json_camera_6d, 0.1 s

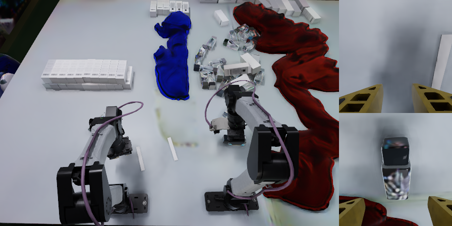R 280 87 864, 26 53 81, 9 -84 53, 65. L -195 168 835, 0 53 85, 96 -25 15, 29. Camera 867, 0 -52 -86
{"right": {"position": [0.280, 0.087, 0.864], "rotation": [-0.962, 0.059, 0.267, 0.095, -0.844, 0.528], "gripper": 0.065}, "left": {"position": [-0.195, 0.168, 0.835], "rotation": [-0.290, -0.809, 0.511, 0.957, -0.246, 0.153], "gripper": 0.029}}

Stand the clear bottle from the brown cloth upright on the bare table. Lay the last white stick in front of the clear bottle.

{"right": {"position": [0.280, 0.086, 0.864], "rotation": [-0.962, 0.060, 0.267, 0.094, -0.844, 0.528], "gripper": 0.064}, "left": {"position": [-0.236, 0.168, 0.826], "rotation": [-0.171, -0.837, 0.521, 0.985, -0.145, 0.091], "gripper": 0.030}}
